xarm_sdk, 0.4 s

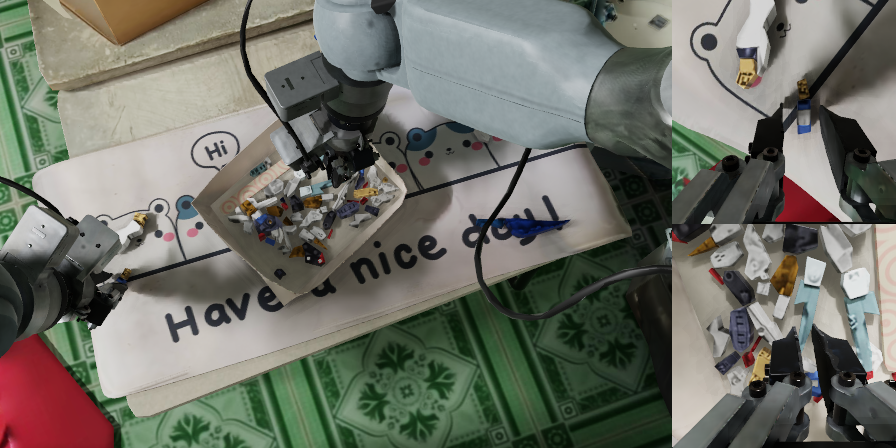R 488 0 16, -15 10 -98, 87 48 -8, 10. L 358 250 16, 30 -17 -94, -56 -83 -3, 22. Camera 131 -9 980, 30 1 -95, 2 -100 0
right.set_servo_cartesian([488.0, -0.2, 16.4, -175.1, -9.1, 118.0])
right.set_gripper_position(89)
left.set_servo_cartesian([357.9, 249.8, 16.1, -178.1, -19.8, -35.0])
left.set_gripper_position(206)

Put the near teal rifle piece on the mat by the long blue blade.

right.set_servo_cartesian([486.4, -0.3, 37.3, -175.1, -9.1, 117.9])
right.set_gripper_position(0)
left.set_servo_cartesian([358.4, 250.3, 38.2, -178.1, -19.8, -35.0])
left.set_gripper_position(211)
